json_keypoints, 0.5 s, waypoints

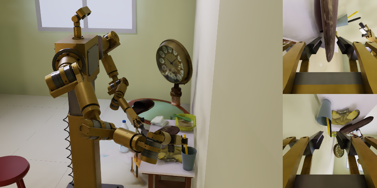R 554 -480 193, 25 83 -49, -97 23 -11, 39. L 385 -209 53, 57 -71 -40, -4 -51 86, 48. Camera 513 -1774 899, -10 93 -34, 99 10 0
{"right": {"points": [524.0, -580.0, 251.9, 582.8, -486.8, 195.9, 525.2, -473.3, 189.5]}, "left": {"points": [316.2, -123.4, 101.3, 383.7, -226.7, 82.6, 386.3, -191.7, 23.8]}}

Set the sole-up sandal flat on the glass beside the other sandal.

{"right": {"points": [524.0, -579.9, 251.8, 583.3, -486.7, 195.9, 524.9, -473.1, 189.4]}, "left": {"points": [315.4, -124.4, 104.2, 383.5, -215.8, 65.3, 384.4, -205.6, 48.1]}}
